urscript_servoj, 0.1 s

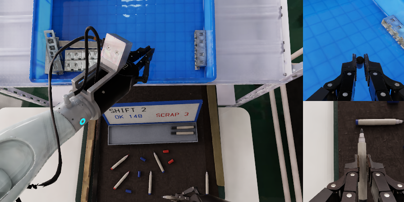R joints 70 -46 -91 78 -61 -36 3, 258 -34 102, -3 66 -75, 100 0 -4, 9. L joints -100 54 79 -80 124 30 -118, 698 63 404, 76 -45 -47, -49 -87 5, 10. Camera 452 25 871, 22 6 -97, 5 -100 -5
servoj([1.2207, -0.7972, -1.5931, 1.3604, -1.0682, -0.6205, 0.0487]) # right
rq_move(231) # right
servoj([-1.7371, 0.9398, 1.3801, -1.3899, 2.1557, 0.5185, -2.0534]) # left
rq_move(230) # left

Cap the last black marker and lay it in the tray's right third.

servoj([1.2008, -0.7604, -1.5298, 1.3479, -0.9826, -0.6735, 0.0036]) # right
rq_move(255) # right
servoj([-1.7167, 0.8252, 1.4271, -1.4152, 1.9347, 0.3614, -1.8662]) # left
rq_move(255) # left
